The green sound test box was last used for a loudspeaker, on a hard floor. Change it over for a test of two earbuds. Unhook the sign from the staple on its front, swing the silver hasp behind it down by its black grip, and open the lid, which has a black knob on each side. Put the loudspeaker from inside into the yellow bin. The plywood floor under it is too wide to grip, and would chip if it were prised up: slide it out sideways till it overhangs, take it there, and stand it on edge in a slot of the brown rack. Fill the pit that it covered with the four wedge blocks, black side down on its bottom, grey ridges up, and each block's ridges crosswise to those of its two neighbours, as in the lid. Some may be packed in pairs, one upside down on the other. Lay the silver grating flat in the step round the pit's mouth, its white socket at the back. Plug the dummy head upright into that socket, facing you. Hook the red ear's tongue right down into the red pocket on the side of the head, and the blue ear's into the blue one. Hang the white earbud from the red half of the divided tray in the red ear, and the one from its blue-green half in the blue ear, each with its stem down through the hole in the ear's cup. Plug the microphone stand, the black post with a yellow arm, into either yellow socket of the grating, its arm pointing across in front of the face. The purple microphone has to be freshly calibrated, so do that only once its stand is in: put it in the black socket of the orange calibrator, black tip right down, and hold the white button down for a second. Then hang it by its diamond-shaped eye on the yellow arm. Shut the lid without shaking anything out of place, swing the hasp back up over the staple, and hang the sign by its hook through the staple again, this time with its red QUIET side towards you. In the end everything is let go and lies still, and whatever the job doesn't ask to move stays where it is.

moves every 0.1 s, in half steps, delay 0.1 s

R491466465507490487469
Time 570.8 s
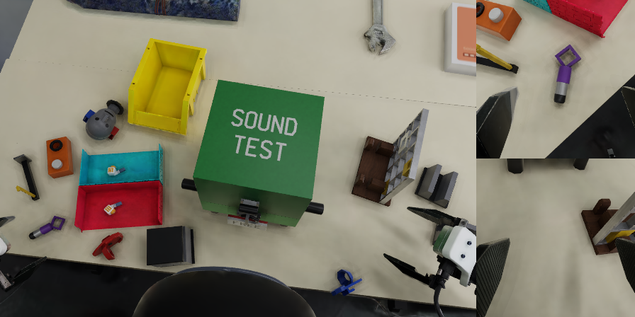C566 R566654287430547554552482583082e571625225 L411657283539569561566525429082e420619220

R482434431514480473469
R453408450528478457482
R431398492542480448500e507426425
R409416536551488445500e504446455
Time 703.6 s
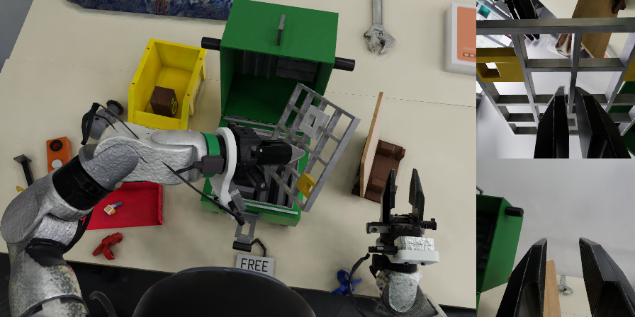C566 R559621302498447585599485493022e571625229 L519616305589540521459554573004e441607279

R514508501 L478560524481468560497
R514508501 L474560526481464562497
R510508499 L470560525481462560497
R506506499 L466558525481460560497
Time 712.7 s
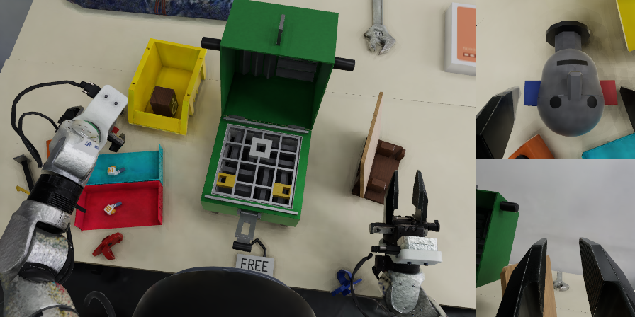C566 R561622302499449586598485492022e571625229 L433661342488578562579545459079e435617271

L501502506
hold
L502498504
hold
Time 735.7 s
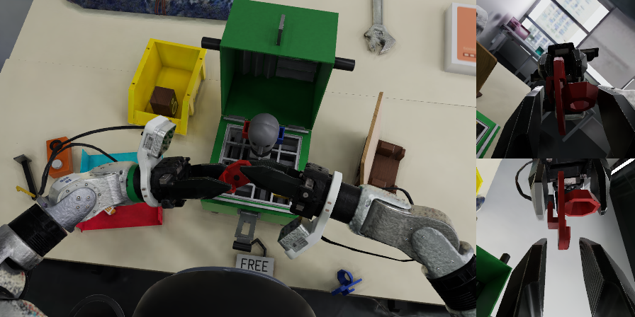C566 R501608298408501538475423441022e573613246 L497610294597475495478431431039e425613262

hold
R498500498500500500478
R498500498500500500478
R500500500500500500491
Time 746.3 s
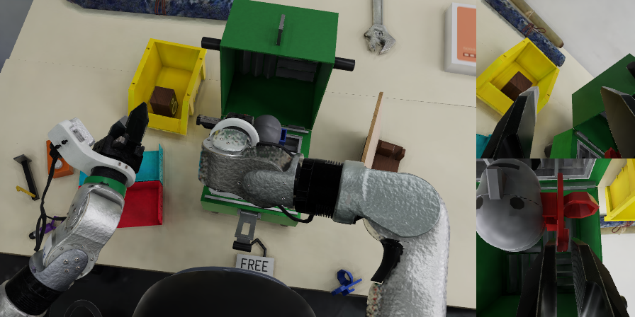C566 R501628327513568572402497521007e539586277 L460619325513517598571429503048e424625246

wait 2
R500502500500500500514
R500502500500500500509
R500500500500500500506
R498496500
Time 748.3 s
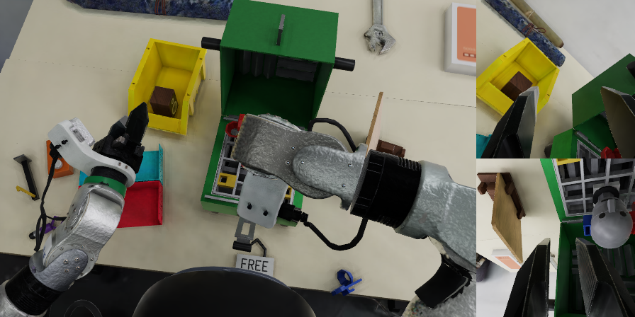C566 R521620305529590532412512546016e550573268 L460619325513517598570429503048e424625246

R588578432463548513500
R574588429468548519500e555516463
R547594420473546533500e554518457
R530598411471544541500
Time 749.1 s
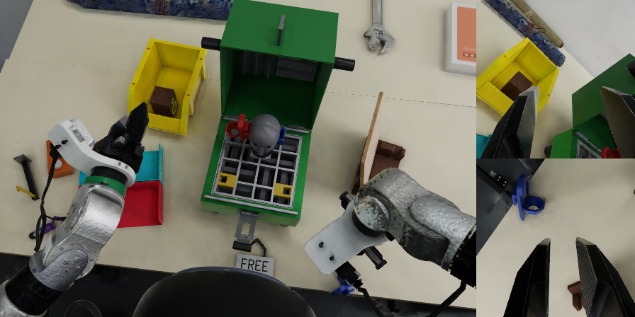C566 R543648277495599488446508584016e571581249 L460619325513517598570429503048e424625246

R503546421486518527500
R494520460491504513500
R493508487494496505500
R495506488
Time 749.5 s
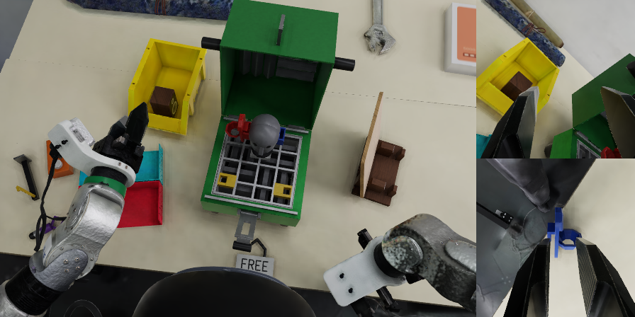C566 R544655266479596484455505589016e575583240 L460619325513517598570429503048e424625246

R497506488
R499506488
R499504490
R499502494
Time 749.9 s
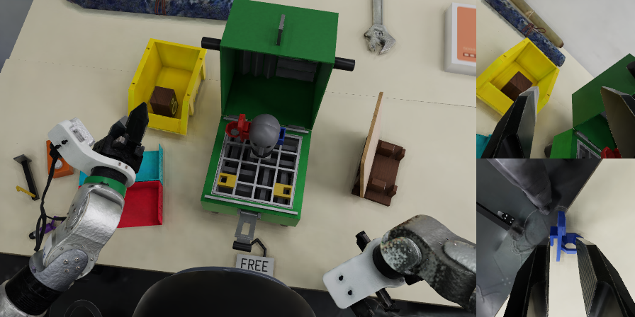C566 R543655265478596482454506589016e575584240 L460619325513517598570429503048e424625246

hold
hold
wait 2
R494514499500502500504
R490526499500504500500
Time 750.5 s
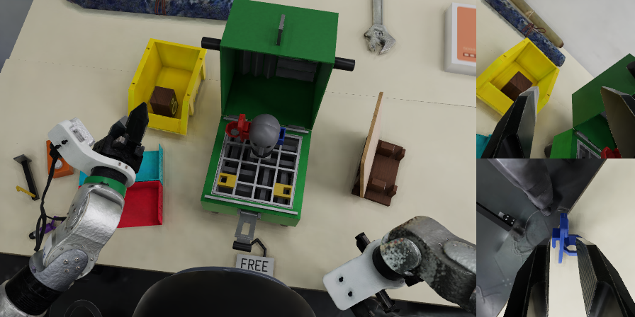C566 R543656265478596481454507589017e575584241 L460619325513517598570429503048e424625246

R490536497
R492538495
R496530496
R496524498
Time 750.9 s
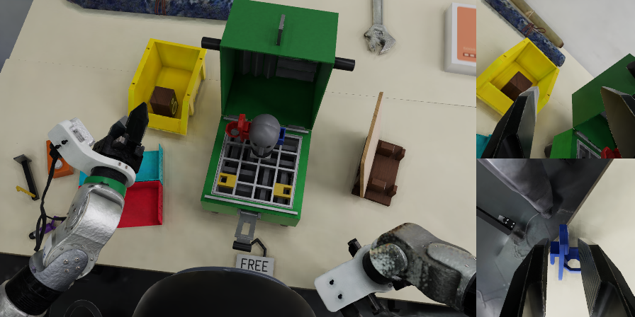C566 R541662264477596481456507589019e575586244 L460619325513517598570429503048e424625246

R500512500
R502506502
hold
hold
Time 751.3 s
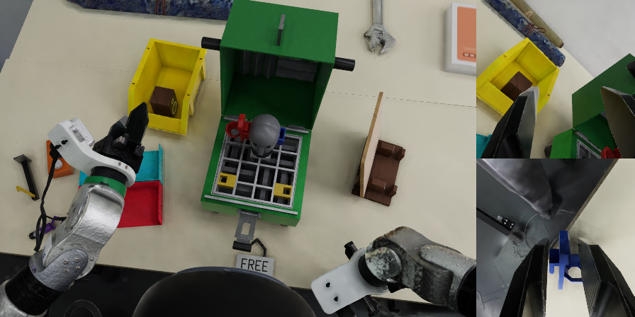C566 R541664263478596482456507589019e575587246 L460619325513517598570429503048e424625246

hold
hold
R500500500500502500481
R500500500500502500481
R500500500500500500493
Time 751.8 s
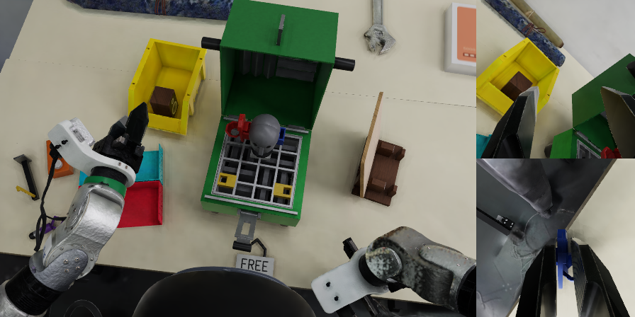C566 R541664264478596482456507590008e575586245 L460619325513517598570429503048e424625246

R500500500500500500494
R500500500500500500494
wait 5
R490474503498502500494
R483446508498506502494
R442430527495518507494
R409432542491528511494
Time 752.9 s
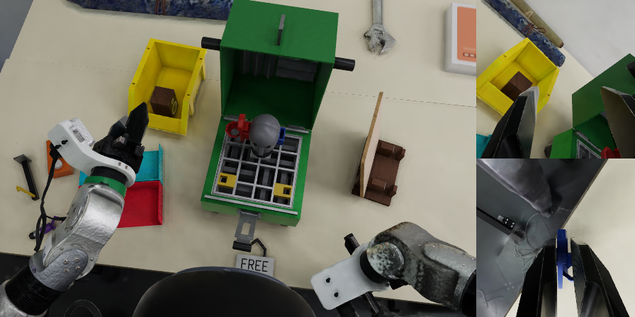C566 R540659265477596483459507591007e574585245 L460619325513517598570429503048e424625246

R396428547489538517494
R402418551496548522494
R415408560509554529494
R428402569519556534494
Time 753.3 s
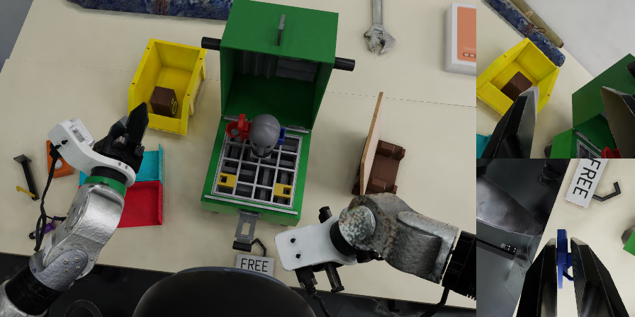C566 R523646273464592486479507598007e571581252 L460619325513517598570429503048e424625246

R447410581529556536494
R460416588537554537494
R474426593541552537494e512508481
R480428594545548536494e511512485
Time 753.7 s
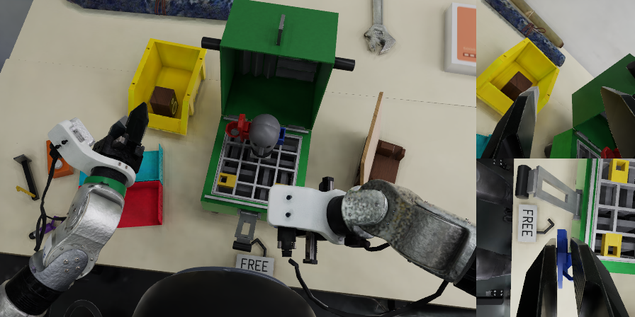C566 R515634285449585512509492599007e571578250 L460619325513517598570429503048e424625246

R486432594547548536494
R490426593549546536494
R497434585546548538494
R501436578546548538494
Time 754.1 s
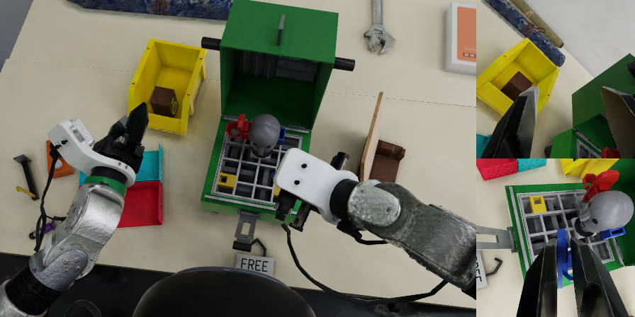C566 R514625301443567548542473587007e573581247 L460619325513517598570429503048e424625246

R508440572544550538494
R512442565544552538494
R515452557540554541494
R519460551536554541494
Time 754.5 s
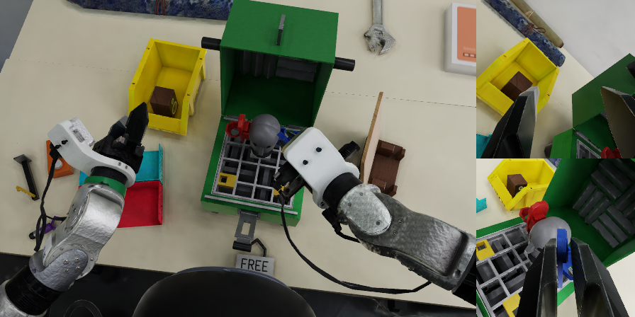C566 R516617313452540578572466561007e573584248 L460619325513517598570429503048e424625246

R522472542530556540494
R523478534528558540494
R524494526520562540494
R524504520514562541494
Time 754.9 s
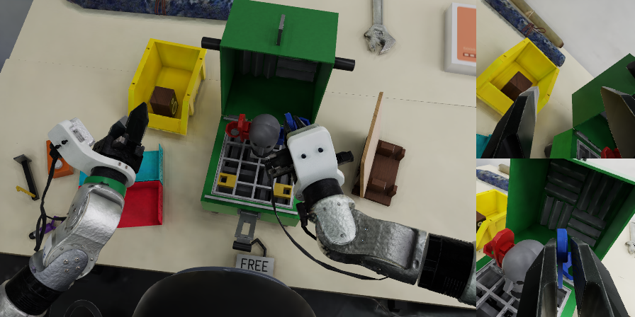C566 R519617321479518596595481524007e569594257 L460619325513517598570429503048e424625246

R517518515508564539494e450584547
R511526509504564540494e437590540
R509506507504542528494
R513480511509522513494
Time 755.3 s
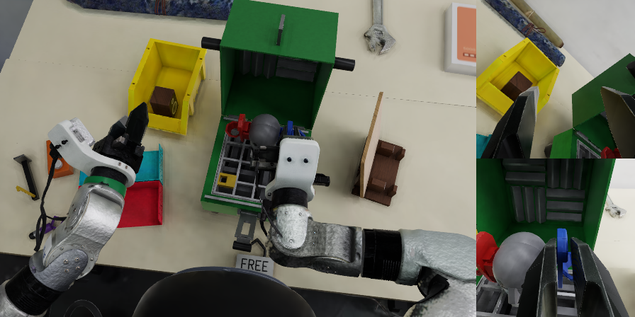C566 R520625321511518598599502489007e561608266 L460619325513517598570429503048e424625246

R511478507508508503494
R503480506508502503494
R498480504506500503494
R496482504507500505494
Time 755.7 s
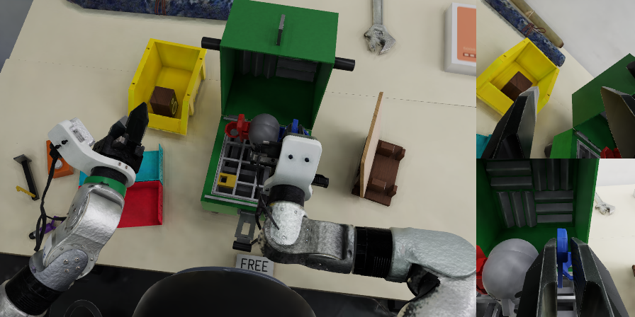C566 R522625322517517597598504482007e559610266 L460619325513517598570429503048e424625246

R498486502504500504494
R498488502
R498492502
R498496500
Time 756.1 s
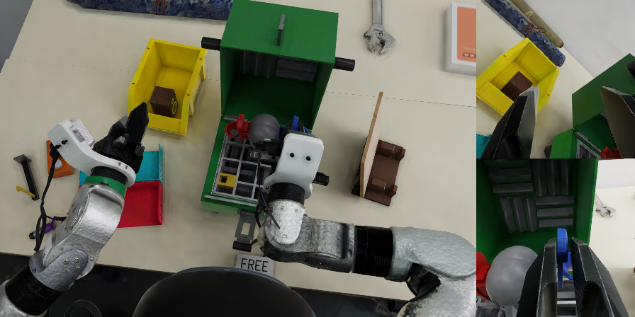C566 R522623322517516597598506482007e559610266 L460619325513517598570429503048e424625246

hold
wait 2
R496504500502498496494
R492508501501498494494
R490514501499498492494
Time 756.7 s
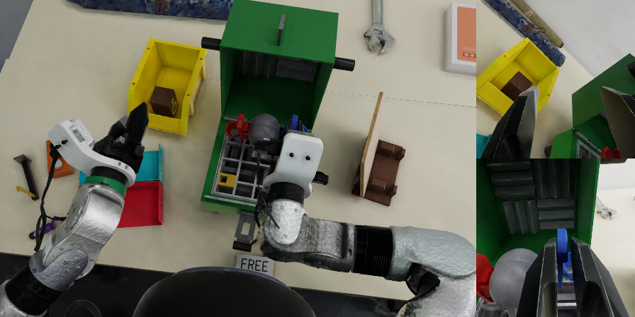C566 R522622322516515598598507482007e559610267 L460619325513517598570429503048e424625246

R490518501499498490494
R496514500499500492494
R498508500
R500506500
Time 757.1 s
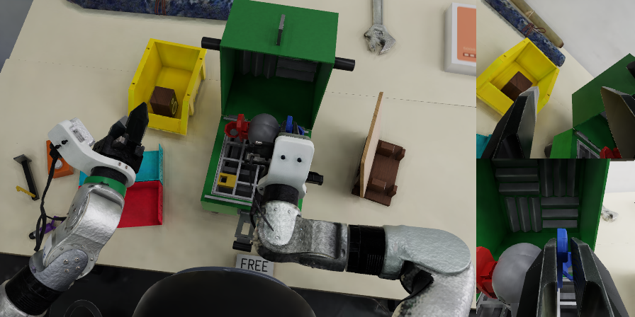C566 R520624323516513598599503483007e558611267 L460619325513517598570429503048e424625246

R500506500e500510496
R500506500e500510496
hold
hold
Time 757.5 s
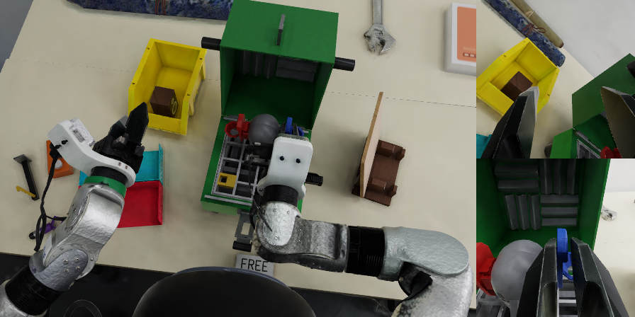C566 R520624322516514598599502483007e558612267 L460619325513517598570429503048e424625246

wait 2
R498502500
R498504500496502500494
R498510500
R500518500
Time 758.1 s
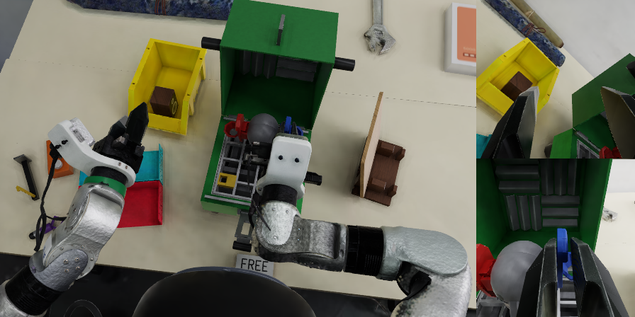C566 R519624323516514598599502483007e557612267 L460619325513517598570429503048e424625246

R500518500e499522490
R500516500e501526488
R500512500
R500508502
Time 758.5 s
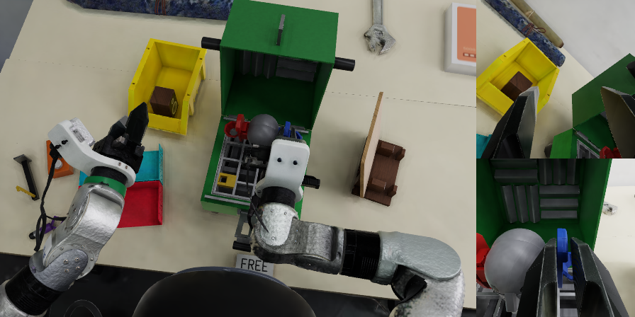C566 R520628323517516597598502482007e557615266 L460619325513517598570429503048e424625246

R500508500
R500504500
R498504498
R498504498
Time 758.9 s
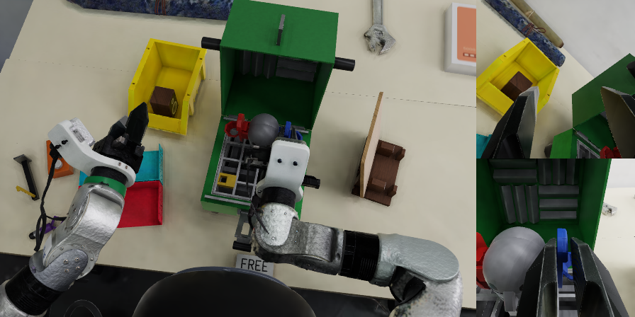C566 R520628323517515597598502482007e557617265 L460619325513517598570429503048e423625246

R498504498
R498504498
R498504498
R498504498
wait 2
R498502498500498500514 L484514505490504495484
R498502498500498500507 L469528509477508490484
L465530511475508488492
L473520508481506488500e507518491
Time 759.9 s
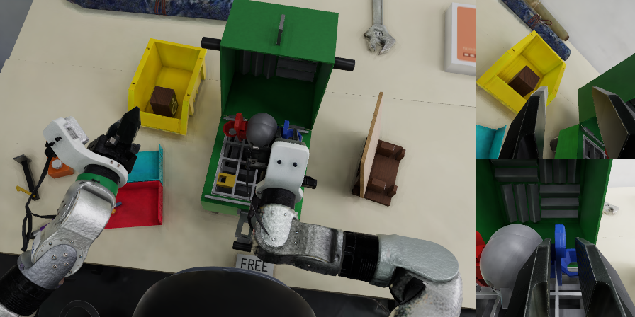C566 R520629323517515598599502483015e557617265 L457622326516525596569428507033e422623245

R495490470 L477516508485506489500e532552495
R491482441e497554464 L474516506485506491500
R518458450508504517500e516552450 L459522510478502496500
R553420483519510536500 L447526513474500496500
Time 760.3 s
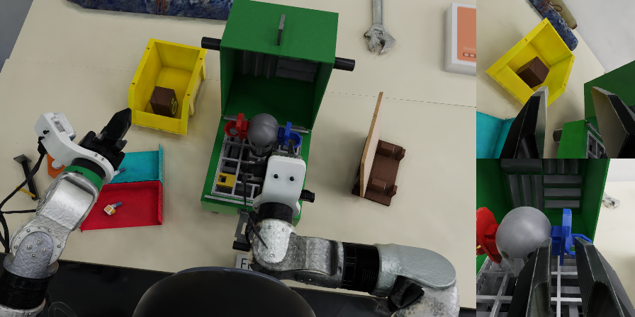C566 R518630316515518597599503484014e558620262 L452626327521533592563423513032e427629246

R592418522521514552500 L441534511467500495500
R607456535508510566500 L439542509465500495500
R625480527504506570500e566480412 L421544515462482497500
R632484512508504570500e561472398 L401544521458464504500
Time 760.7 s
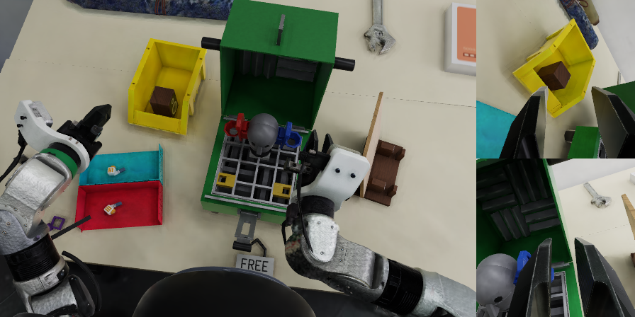C566 R534622318516518597592532479014e567620251 L442631331520548585559424529032e437634256

R608482496511502557500 L408530524466446503500
R584474493514502545500 L418516523474436502500e532488543
R567482488513502537500 L437506516482432500500e546498542
R567488484511502533500 L440502507486430497500
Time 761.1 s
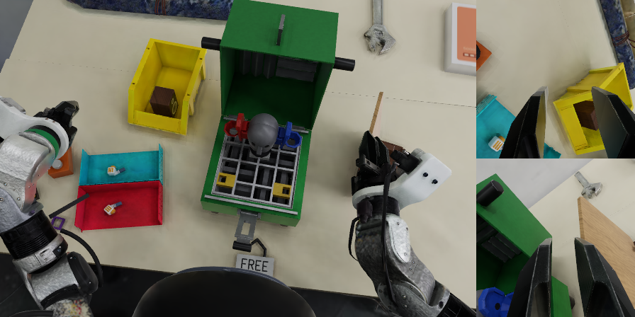C566 R552624317511521597577560478014e575616235 L426636335493564577544433560032e439631263

R543486490508502521500 L449498494489430493500
R524482500507502509500e498506482 L465492489493432489500
R508484503506502501500e493520493 L484496475492436479500
R508492501 L495498464492438473500
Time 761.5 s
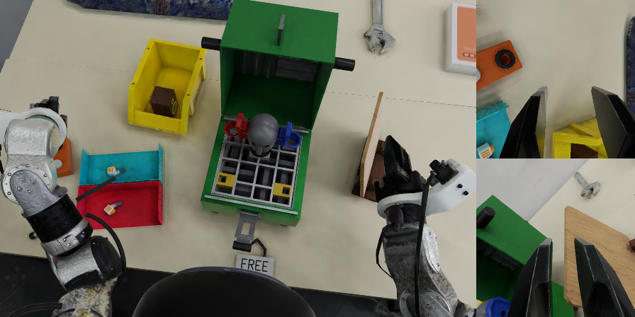C566 R557623315509518598568571480014e576613229 L417637333468572562508437577032e448630269

R508490501501502494500 L507500463493454470500
R508496501 L511500465494468474500
R506498501e493516495 L515504463492478477500
R504498500e493520495 L508508459488480481500
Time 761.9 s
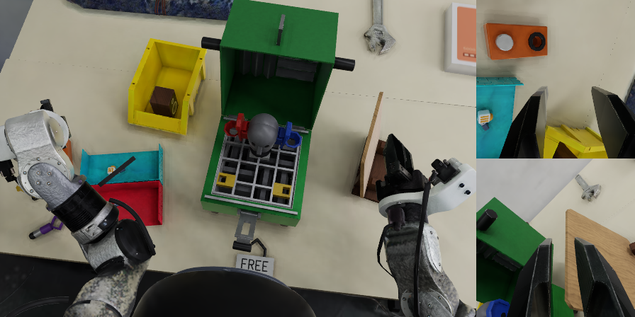C566 R558622315510518598569570481014e576615228 L419639327468581549473443577032e459627274

L521520440483480467500
L539528424480482454500
L556544407473488442500
L557556401469494441500
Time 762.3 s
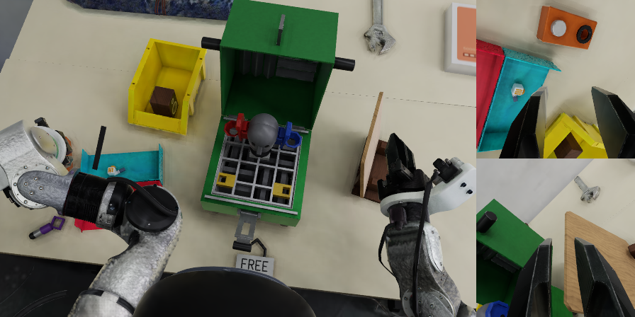C566 R558622315510517598569569481014e575617228 L423643316485592537449461576032e470614281

Re492520497 L566558404469500441500
Re490522495 L568556406469502441500
L545532444481504464500
L517506482495506488500
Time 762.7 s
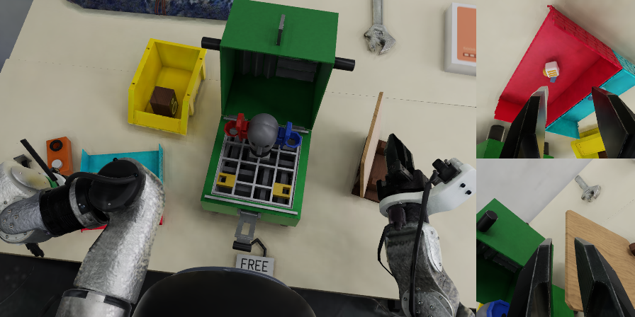C566 R558622315510517598569570481014e574619227 L434655297521596518436500577032e468602285

L497490508505508506500
L487484515507506509500
L485482515507504509500
L483482516507504509500
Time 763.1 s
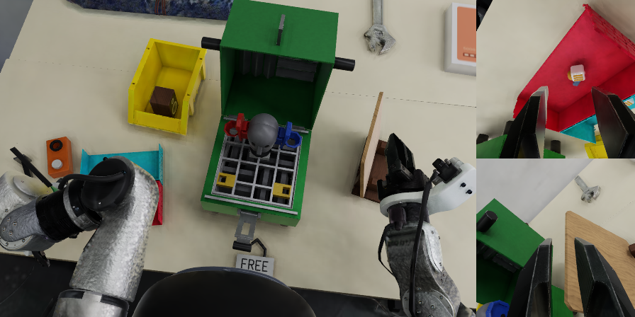C566 R558622315510517598569569481014e574619227 L437657295527595515437506578032e466602285

L485486513505504510500
L491490511505502506500
L495494508
L498496504
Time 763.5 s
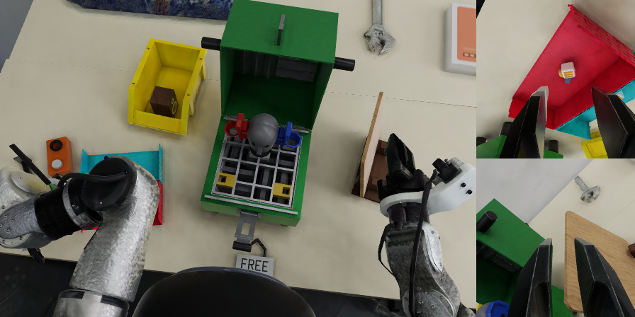C566 R558622315510517598569569481014e574619227 L435655296524596516438502579032e466601285

hold
hold
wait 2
L508522501494492505500
L516544505489486507500
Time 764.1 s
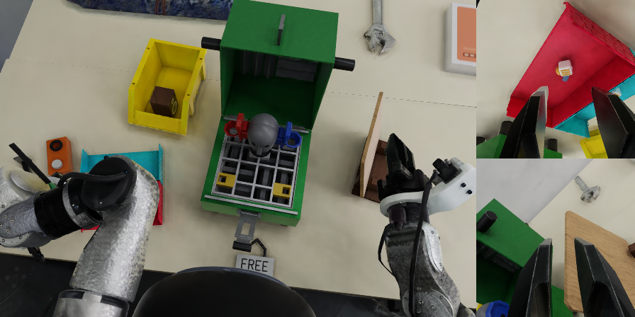C566 R558622315510517598569569481014e574619227 L435655297523596517438501579032e466601285

L516554505491488507500
L508550503496490502500e508510497
L506540503e494498501
L510532497
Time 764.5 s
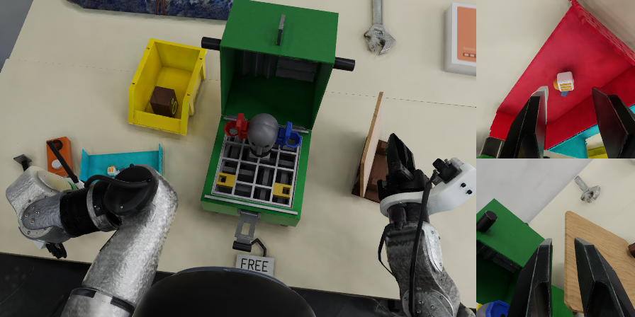C566 R558622315510517598569569481014e574619227 L437662298518597516434500575032e471605284

L510520495
L506512495
L503508494
L503506494
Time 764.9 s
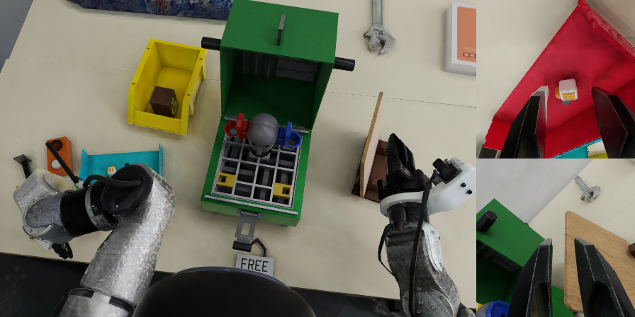C566 R558622315510517598569569481014e574619227 L438665299519597516433501574032e471605284

L503506494
L503506494
L504504496
L502502498
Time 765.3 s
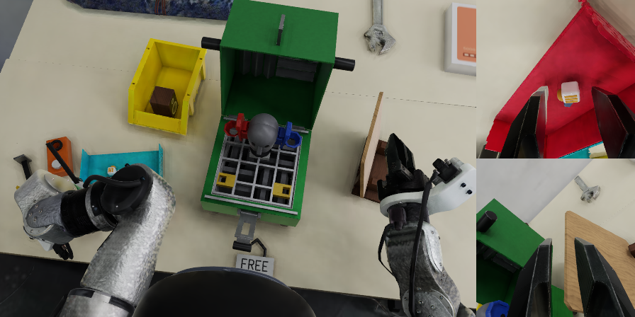C566 R558622315510517598569569481014e574619227 L438666298519597515433502574032e471605284

hold
hold
hold
L500500500500500500476
L500500498498500500476
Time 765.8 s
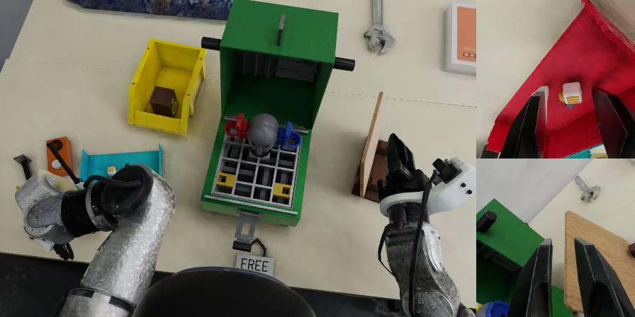C566 R558622315510517598569569481014e574619227 L438666298519597514433502575032e471605284

L500500498498500500488
L500500500500500500493
L500500500500502500493
L500500500500502500492
